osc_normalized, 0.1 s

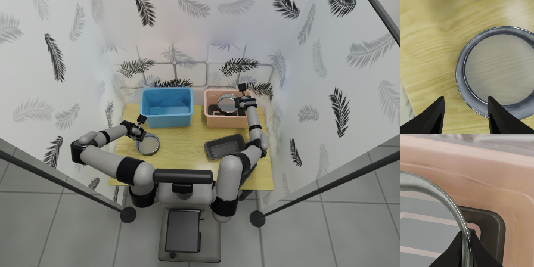R 649 -297 162, 63 13 -76, 19 -98 -1, 7. L 395 315 136, 32 9 -94, -29 -94 -19, 40. Camera -185 -43 1275, 47 -1 -88, 2 -100 2

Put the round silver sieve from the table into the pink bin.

[-0.001, 0.000, -0.037, 0.000, 0.000, 0.000, 1.00, 0.000, 0.000, 0.000, 0.000, 0.000, 0.000, 0.11]
